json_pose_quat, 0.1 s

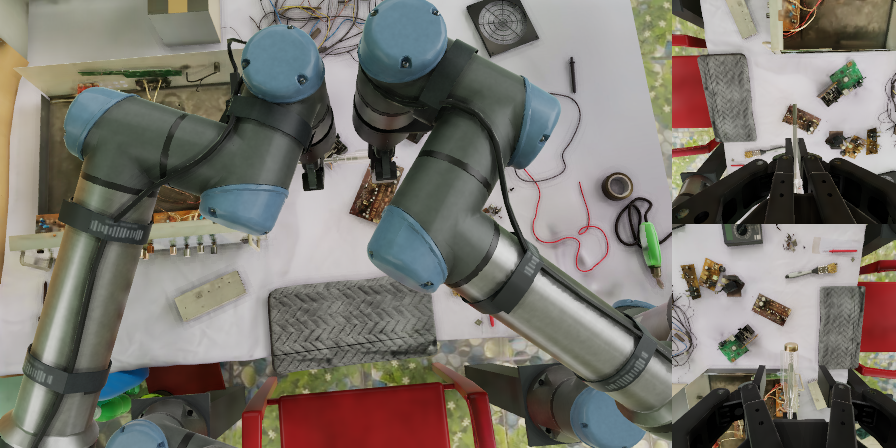R 426 -26 458, 0 0 -100, -100 0 0, 55. L 426 61 428, 0 -6 -100, 100 0 0, 7. Camera 171 52 1222, 20 -2 -98, -8 -100 0
{"right": {"position": [0.426, -0.026, 0.458], "rotation": [0.001, -0.707, 0.707, 0.001], "gripper": 0.055}, "left": {"position": [0.426, 0.061, 0.428], "rotation": [0.023, 0.706, 0.707, -0.023], "gripper": 0.007}}

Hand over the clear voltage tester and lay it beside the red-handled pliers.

{"right": {"position": [0.426, -0.026, 0.466], "rotation": [0.000, -0.707, 0.707, 0.001], "gripper": 0.088}, "left": {"gripper": 0.000}}
